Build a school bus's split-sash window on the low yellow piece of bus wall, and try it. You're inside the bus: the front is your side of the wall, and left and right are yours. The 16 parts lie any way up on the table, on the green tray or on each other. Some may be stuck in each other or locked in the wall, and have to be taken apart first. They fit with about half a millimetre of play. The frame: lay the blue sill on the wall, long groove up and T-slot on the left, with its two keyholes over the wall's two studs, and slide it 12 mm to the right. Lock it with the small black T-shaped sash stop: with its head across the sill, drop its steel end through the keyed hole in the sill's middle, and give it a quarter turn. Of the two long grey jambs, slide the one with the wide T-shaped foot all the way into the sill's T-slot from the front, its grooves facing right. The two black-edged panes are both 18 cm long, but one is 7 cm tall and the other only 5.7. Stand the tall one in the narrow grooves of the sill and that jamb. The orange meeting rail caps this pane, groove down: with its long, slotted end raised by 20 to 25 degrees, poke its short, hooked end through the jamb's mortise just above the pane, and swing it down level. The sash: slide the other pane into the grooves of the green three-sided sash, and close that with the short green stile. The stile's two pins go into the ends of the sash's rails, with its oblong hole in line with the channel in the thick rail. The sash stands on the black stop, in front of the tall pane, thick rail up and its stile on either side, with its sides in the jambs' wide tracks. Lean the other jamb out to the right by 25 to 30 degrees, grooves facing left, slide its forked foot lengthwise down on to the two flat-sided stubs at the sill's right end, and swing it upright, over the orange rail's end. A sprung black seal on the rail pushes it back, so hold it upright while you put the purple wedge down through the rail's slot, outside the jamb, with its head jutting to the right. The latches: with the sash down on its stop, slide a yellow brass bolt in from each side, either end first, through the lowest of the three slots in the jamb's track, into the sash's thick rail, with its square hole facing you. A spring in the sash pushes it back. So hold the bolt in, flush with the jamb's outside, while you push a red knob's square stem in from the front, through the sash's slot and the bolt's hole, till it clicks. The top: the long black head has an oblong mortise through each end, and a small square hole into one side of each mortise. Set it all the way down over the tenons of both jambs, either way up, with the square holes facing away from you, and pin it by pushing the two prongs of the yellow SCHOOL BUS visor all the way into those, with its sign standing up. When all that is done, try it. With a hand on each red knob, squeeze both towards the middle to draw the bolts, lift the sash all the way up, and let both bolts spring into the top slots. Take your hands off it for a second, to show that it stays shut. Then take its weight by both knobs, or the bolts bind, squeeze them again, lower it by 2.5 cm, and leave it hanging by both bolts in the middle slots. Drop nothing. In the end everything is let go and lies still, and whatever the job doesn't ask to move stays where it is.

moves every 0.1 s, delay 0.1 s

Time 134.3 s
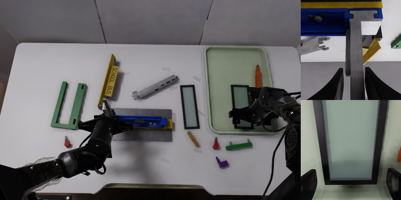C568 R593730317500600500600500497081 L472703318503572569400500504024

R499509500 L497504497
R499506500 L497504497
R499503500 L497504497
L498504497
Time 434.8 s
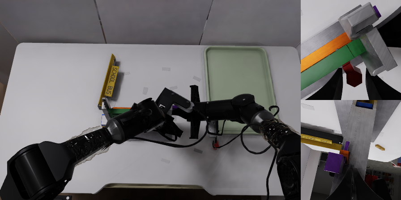C568 R520696315422561515497520402000 L512697310516596523584499445026

R500501498 L496502495
R500501498 L496501495
R499501497 L495502495
R499501497 L495502495
R500501498 L496502495
R500501498 L496502495
R499501498 L495502495
R500501498 L495502495
R500501497 L496501495
R499501498 L496501495
R499501498 L495502495
R500501498 L496502495
R500501497 L496502495
R499501498 L496501495
R500501498 L496501495
R514498497 L493494490
R529495497498499499500 L490488485
R536499491503494495500 L487482481
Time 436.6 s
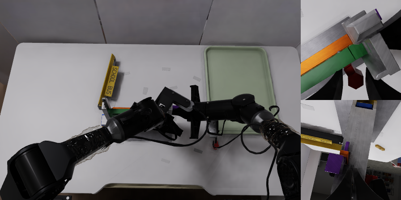C568 R522696315422561514497519402000 L512696310517596523583499445026

R537503486508490492500 L484479478498498502500
R529504484511487490500 L489473483499498500500
R523504484511487491500 L496466490500497497500
R519504485510488491500 L502460495501497495500
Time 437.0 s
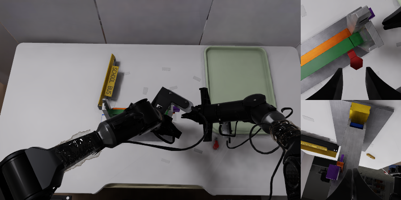C568 R531699311427567510509525404000 L511687307519595525584497445026

R515501489508491494500 L502470495501497497500
R515502490508492494514 L497471500500495496500
R516503490509491493507 L493469505499493495500
R518505489510490491500 L491462510499491493500
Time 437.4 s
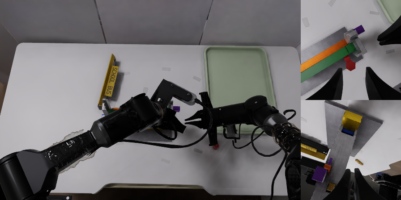C568 R533701308430571507521530407008 L513677310525592529585493447026

R515503493508492493500 L491472506498492494500
R516503494509492493500 L484478509497490495500
R517504492510490492500 L477482515495487495500
R518505491511490491500 L475482517495485495500
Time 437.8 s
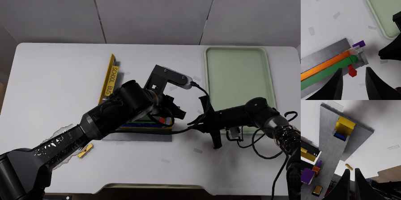C568 R536703305434575506532535412005 L511668316530590532589486455026

R519505491511489490505 L469485519494483495512
R520505491511488490505 L466491518493483495512
R519505492511488491500 L467495515492484496506
R519505492511487491500 L465500513491484496509
